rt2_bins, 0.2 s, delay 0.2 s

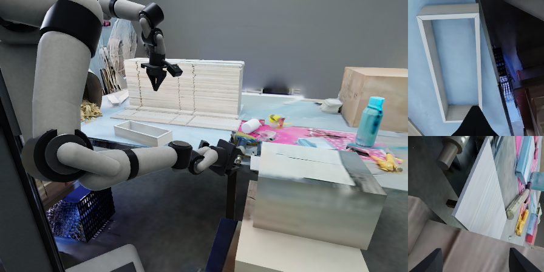R 489 -204 66, 90 9 -43, 43 5 90, 43. L 349 145 261, -8 16 -98, -91 -41 1, 0. Camera 31 -720 440, 49 78 -39, 85 -53 0

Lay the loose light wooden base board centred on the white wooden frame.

0 132 128 123 130 125 127 129 128 128 128 128 128 128 255
